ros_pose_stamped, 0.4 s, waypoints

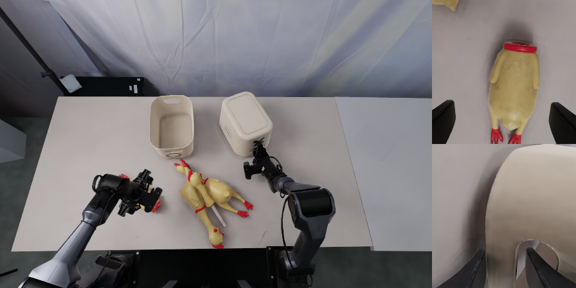R 440 -227 37, 79 19 -58, 54 24 81, 34. L 236 219 144, 9 -4 -99, -87 47 -10, 84. Camera 76 -26 974, 39 -3 -92, -2 -100 2
right_pose: {position: {x: 0.4399, y: -0.2272, z: 0.0369}, orientation: {x: 0.514, y: 0.726, z: 0.343, w: 0.303}}
right_gripper: {position: 0.0336}
left_pose: {position: {x: 0.2363, y: 0.2188, z: 0.1440}, orientation: {x: -0.511, y: 0.858, z: -0.042, w: 0.030}}
left_gripper: {position: 0.0839}

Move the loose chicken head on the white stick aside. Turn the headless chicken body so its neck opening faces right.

right_pose: {position: {x: 0.3984, y: -0.2332, z: 0.0542}, orientation: {x: 0.506, y: 0.736, z: 0.342, w: 0.292}}
right_gripper: {position: 0.0326}
left_pose: {position: {x: 0.2306, y: 0.2251, z: 0.1372}, orientation: {x: -0.495, y: 0.868, z: -0.025, w: 0.025}}
left_gripper: {position: 0.0851}
